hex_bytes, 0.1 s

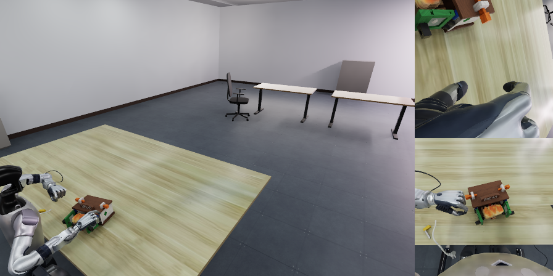R -605 894 935, 16 62 76, 54 -70 46, 41, tips -2 69 136, 0 124 134, -12 81 87, -26 81 86, -39 85 77. L -926 911 1090, 19 71 -68, 83 -49 -28, 0, tips 6 88 128, 3 104 129, 12 82 88, 27 82 88, 40 85 79. Camera 1109, 0 41 91, 100 0 0

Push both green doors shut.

80080080080080080084780080080080080080080080080080080080080080080080180A81E8597F1848FFF800800800800800800800800800800800800800800800
